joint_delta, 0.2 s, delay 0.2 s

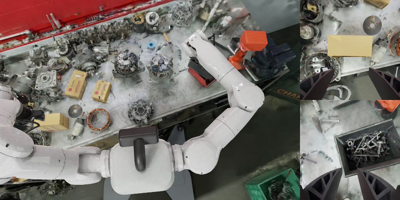R joints 11 -37 -10 -85 165 -3 -83, 538 -322 192, 31 -25 -92, -84 -51 -15, 26. L joints 92 67 -46 -107 -112 42 -41, 236 495 233, 0 0 -100, 3 -100 0, 70. Camera -48 -31 1150, 35 -2 -94, -9 -100 -1

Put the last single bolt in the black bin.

R452323480707578573489507 L500500500500500500500501
